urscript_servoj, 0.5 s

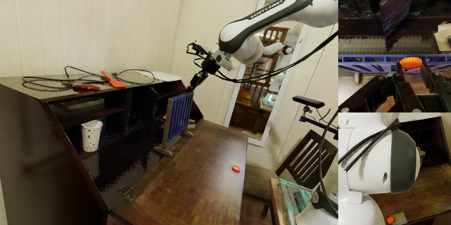R joints -23 -9 1 -135 20 153 145, 557 -211 276, 48 -2 -87, -5 -100 0, 30. Camera 344 588 430, 33 -89 -33, -90 -39 16
servoj([-0.4002, -0.1513, 0.0104, -2.3484, 0.3575, 2.6661, 2.5268])
rq_move(168)

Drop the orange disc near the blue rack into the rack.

servoj([-0.4008, -0.1115, 0.0011, -2.3126, 0.3676, 2.6821, 2.5164])
rq_move(254)
